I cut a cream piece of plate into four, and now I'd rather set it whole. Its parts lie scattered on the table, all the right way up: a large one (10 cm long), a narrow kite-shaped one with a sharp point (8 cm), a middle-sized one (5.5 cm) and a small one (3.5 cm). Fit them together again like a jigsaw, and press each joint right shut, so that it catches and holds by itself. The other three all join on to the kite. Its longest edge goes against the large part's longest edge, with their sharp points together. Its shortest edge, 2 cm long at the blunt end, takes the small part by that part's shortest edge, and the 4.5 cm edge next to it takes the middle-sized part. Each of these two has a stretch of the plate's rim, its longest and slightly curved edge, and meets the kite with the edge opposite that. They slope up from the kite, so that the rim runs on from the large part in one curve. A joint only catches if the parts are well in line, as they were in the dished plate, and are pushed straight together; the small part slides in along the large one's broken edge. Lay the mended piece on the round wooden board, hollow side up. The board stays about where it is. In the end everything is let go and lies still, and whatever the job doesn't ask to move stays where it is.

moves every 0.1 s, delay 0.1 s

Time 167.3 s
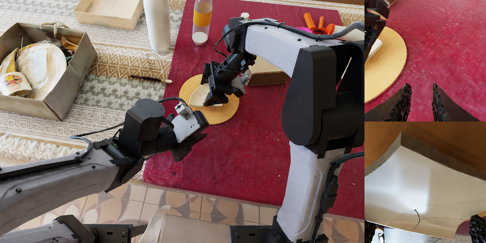C563 R519630342457590499506502400085 L515616301581545537542499409022

R511505503501501493490
R509503503501501495490
R506501503501501497490
R505500503
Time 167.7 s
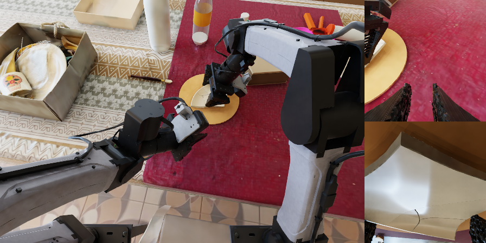C563 R520631342461592500506502400085 L515615301582545537542499409022

R504500502
R504500502
R504500502
R504500502
R504502502
R504505502
R503506502
